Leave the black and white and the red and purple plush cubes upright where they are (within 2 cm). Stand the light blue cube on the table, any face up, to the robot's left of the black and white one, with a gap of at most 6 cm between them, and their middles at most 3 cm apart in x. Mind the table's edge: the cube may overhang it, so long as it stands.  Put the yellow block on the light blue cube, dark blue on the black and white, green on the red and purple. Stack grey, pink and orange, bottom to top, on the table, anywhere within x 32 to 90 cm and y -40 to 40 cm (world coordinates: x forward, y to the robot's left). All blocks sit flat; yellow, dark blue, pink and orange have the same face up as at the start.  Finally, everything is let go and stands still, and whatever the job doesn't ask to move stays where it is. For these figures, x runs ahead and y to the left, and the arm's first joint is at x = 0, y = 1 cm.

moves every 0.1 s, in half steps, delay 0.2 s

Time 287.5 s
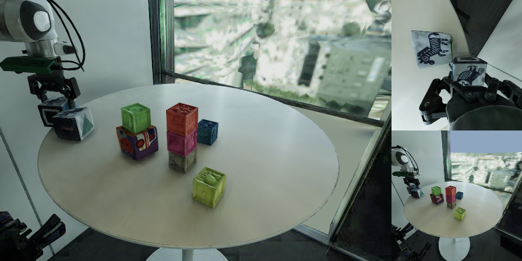C529 R390585426500600501401500513087e398454325

R547346479
R596376470496508501500
R633414466495510504500
R661464461495514504500
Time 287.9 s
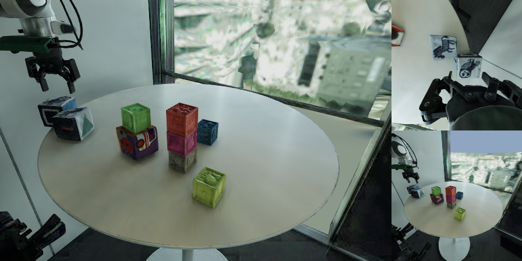C529 R397567425503600502401502515087e399450318

R671500459496514506500
R670518457496514506500
R663522460496514506500
R660522470499512507500
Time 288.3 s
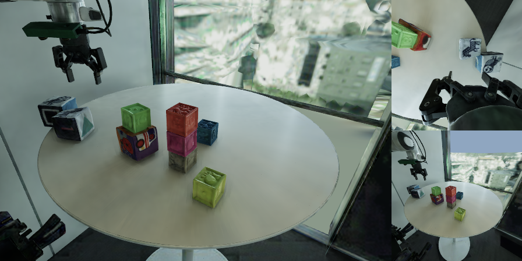C529 R424564420503600500402503522087e404447314

R659524477500512506500
R662522484502512506500
R667522491504514505500
R668520495504514505500
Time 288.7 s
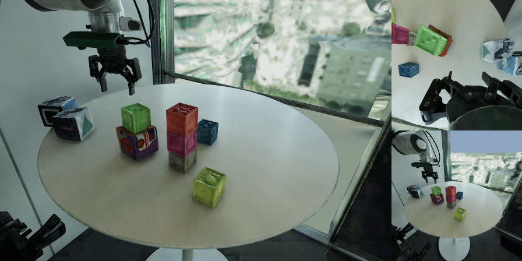C529 R453569412503600498405503530087e412450314

R672522498504514505500
R674522499502512506500
R675524501502512506500
R675526501502512506500
